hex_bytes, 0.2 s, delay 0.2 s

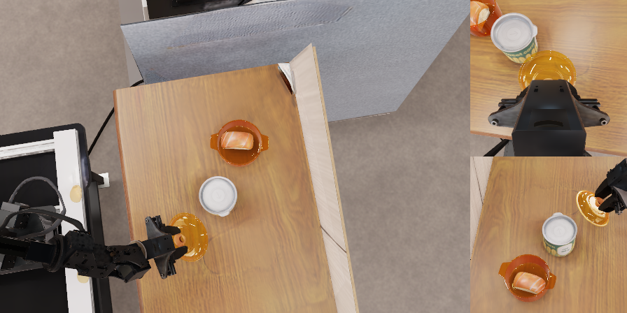R -101 849 1, 52 84 18, 29 3 -96, 22. Camera 915, 0 99 17, 100 0 0

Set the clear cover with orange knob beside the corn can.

7FD85F84A7BE63C878FFF
